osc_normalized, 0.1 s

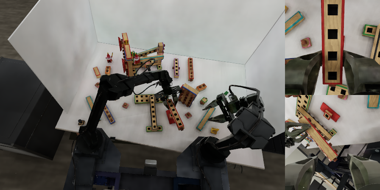R 168 -277 214, -4 72 -69, -66 -54 -52, 55. L 243 -111 125, -40 -34 -85, -35 92 -20, 31. Camera -197 31 996, 50 3 -87, 7 -100 1

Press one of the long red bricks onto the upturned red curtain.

[-0.003, -0.014, -0.005, -0.034, -0.005, 0.016, -0.64, -0.017, -0.013, -0.032, 0.024, -0.009, -0.023, 1.00]
